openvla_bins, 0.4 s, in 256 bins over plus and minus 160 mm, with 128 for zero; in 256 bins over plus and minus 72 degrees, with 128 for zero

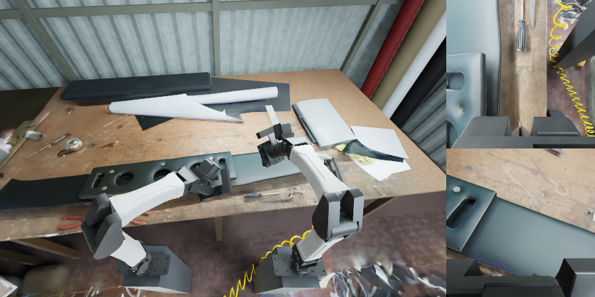R 204 67 853, -27 16 95, 87 -38 31, 38. L -59 203 809, 41 39 82, 14 86 -48, 3. Camera 872, 0 -63 -77

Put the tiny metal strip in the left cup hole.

128 128 128 128 128 128 140 128 128 128 128 128 128 0
